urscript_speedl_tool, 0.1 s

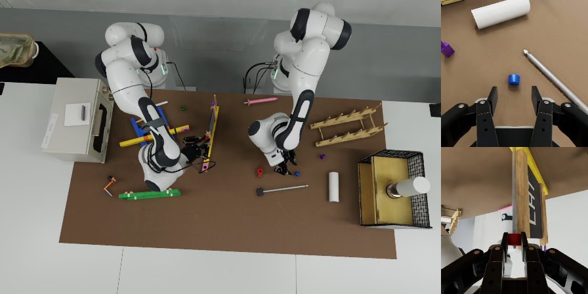R -68 1261 389, 55 50 67, -77 0 63, 21. L 339 1400 285, 61 71 -37, -52 0 -86, 51. Camera 1449, 0 96 27, 100 0 0

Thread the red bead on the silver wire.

speedl(in_tool([0.000, 0.000, 0.000, 0.00, 0.00, 0.00]), a=5) # right
rq_move(255) # right
speedl(in_tool([0.000, 0.000, 0.000, 0.00, 0.00, 0.00]), a=5) # left
rq_move(106) # left
